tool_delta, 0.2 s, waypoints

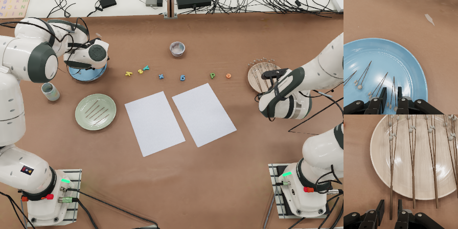R 449 1118 642, -6 94 33, 98 0 18, 26. L -410 1133 861, -29 82 49, 86 0 52, 22. Camera 1154, -1 90 44, 100 1 0

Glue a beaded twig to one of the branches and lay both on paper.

R500500498500500500501 L502501500500500500499
